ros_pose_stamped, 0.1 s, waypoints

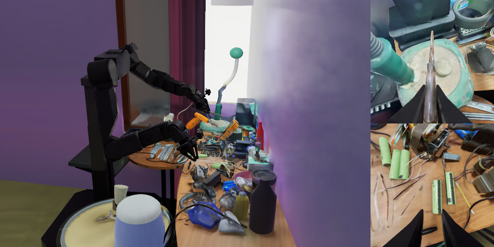R 449 -270 66, 55 -17 -82, -29 -96 0, 25. L 483 278 123, 69 -15 -71, -32 -94 -10, 15. Camera 570 -1825 810, -10 93 -34, 99 11 0
right_pose: {position: {x: 0.4492, y: -0.2698, z: 0.0660}, orientation: {x: 0.943, y: -0.141, z: 0.297, w: 0.044}}
right_gripper: {position: 0.0250}
left_pose: {position: {x: 0.4826, y: 0.2780, z: 0.1232}, orientation: {x: 0.909, y: -0.170, z: 0.380, w: 0.014}}
left_gripper: {position: 0.0146}

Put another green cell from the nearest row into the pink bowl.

right_pose: {position: {x: 0.4478, y: -0.2759, z: 0.0560}, orientation: {x: 0.946, y: -0.143, z: 0.286, w: 0.048}}
right_gripper: {position: 0.0248}
left_pose: {position: {x: 0.4855, y: 0.2883, z: 0.1072}, orientation: {x: 0.912, y: -0.166, z: 0.376, w: 0.012}}
left_gripper: {position: 0.0000}
